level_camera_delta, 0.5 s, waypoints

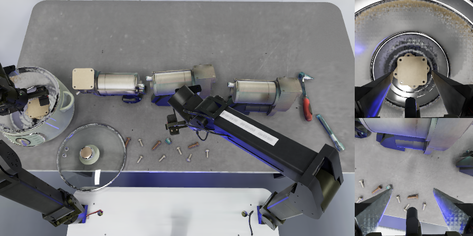R 48 740 265, -6 95 29, 98 0 20, 83. L -494 777 343, -7 97 25, 96 0 28, 81. Camera 861, 0 94 35, 100 0 0

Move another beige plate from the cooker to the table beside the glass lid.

R500500500500500500501 L500524501501500500501
